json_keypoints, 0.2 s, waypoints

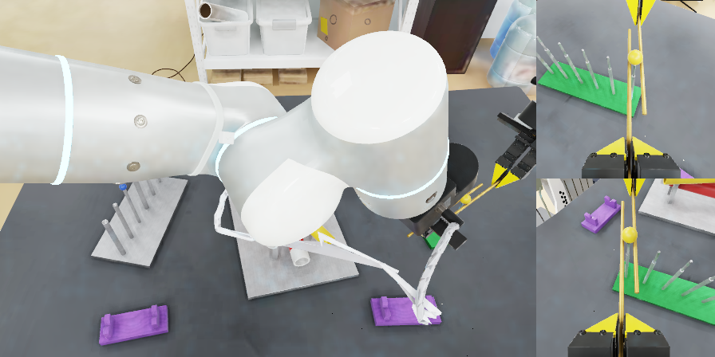R 588 -371 111, -25 41 -88, 84 55 2, 3. L 498 -210 113, 26 -39 -88, -84 -55 0, 4. Camera 183 23 592, 66 -1 -75, -2 -100 -1
{"right": {"points": [617.2, -420.1, 217.1, 578.0, -377.9, 111.2, 597.5, -365.0, 111.6]}, "left": {"points": [467.3, -163.2, 218.5, 488.4, -216.9, 112.7, 508.2, -204.0, 112.7]}}

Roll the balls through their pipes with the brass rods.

{"right": {"points": [617.4, -419.1, 215.7, 579.3, -376.0, 109.9, 596.0, -365.0, 110.3]}, "left": {"points": [468.3, -163.6, 217.6, 491.1, -216.4, 111.8, 507.8, -205.4, 111.9]}}
